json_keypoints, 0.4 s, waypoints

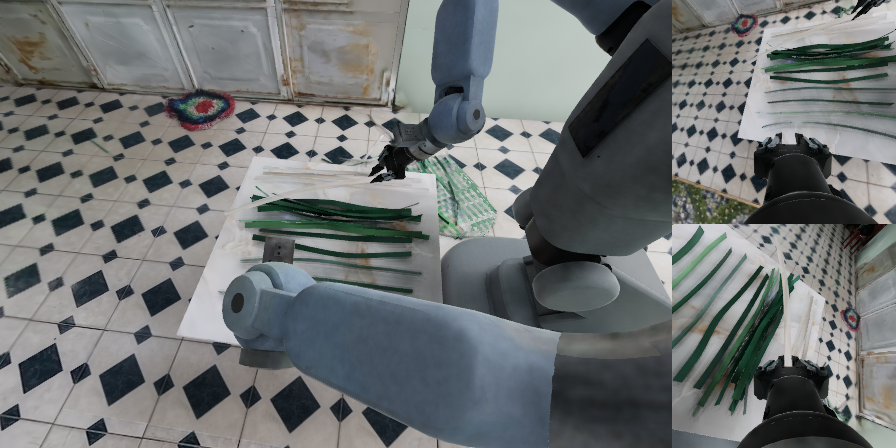R 429 -175 89, 49 -22 -84, 31 -86 40, 17. L 600 241 127, 24 -31 -92, -97 -12 -21, 31. Camera 448 457 722, 7 -59 -80, -99 -13 0
{"right": {"points": [370.2, -149.2, 190.1, 423.4, -159.6, 81.5, 434.9, -191.3, 96.4]}, "left": {"points": [571.0, 278.9, 237.8, 574.9, 238.4, 122.1, 624.4, 244.3, 132.9]}}

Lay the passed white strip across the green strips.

{"right": {"points": [429.5, -112.9, 186.2, 495.4, -109.5, 85.5, 507.8, -121.9, 95.2]}, "left": {"points": [571.0, 278.7, 237.8, 574.5, 238.1, 122.0, 625.0, 244.3, 133.0]}}
